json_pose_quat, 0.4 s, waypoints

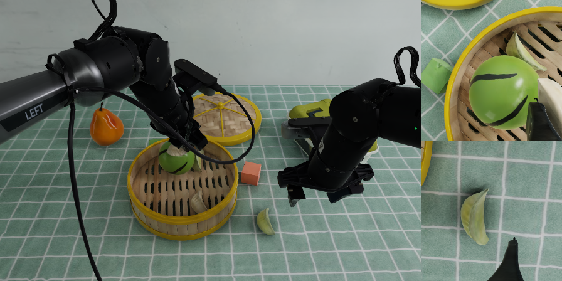R 333 -157 87, 16 1 -99, 9 -100 1, 66. L 426 67 137, 32 -19 -93, -70 -70 -10, 24. Camera 14 27 513, 74 -2 -68, -2 -100 1
{"right": {"position": [0.333, -0.157, 0.087], "rotation": [0.001, -0.996, -0.047, -0.081], "gripper": 0.066}, "left": {"position": [0.426, 0.067, 0.137], "rotation": [0.025, 0.904, -0.384, 0.188], "gripper": 0.024}}

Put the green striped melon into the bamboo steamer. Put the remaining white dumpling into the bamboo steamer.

{"right": {"position": [0.329, -0.157, 0.088], "rotation": [0.003, -0.996, -0.047, -0.075], "gripper": 0.065}, "left": {"position": [0.440, 0.019, 0.122], "rotation": [0.032, 0.861, -0.472, 0.188], "gripper": 0.018}}
